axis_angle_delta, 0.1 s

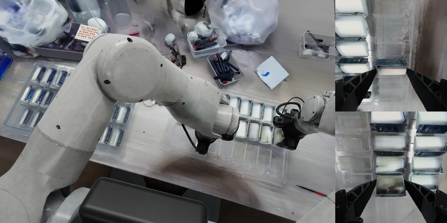R 395 -394 50, 0 0 -100, 100 -4 0, 68. L 310 -97 49, 0 -1 -100, -100 4 0, 68. Camera 89 -17 815, 36 9 -93, 24 -97 0

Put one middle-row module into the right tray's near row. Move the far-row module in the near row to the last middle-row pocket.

right position: -0.1 0.3 -0.8; rotation: 0.09 0.26 -0.96 0.2; gripper: 5.6
left position: 0.1 0.2 -0.8; rotation: 0.02 -0.61 -0.80 0.1; gripper: 5.6
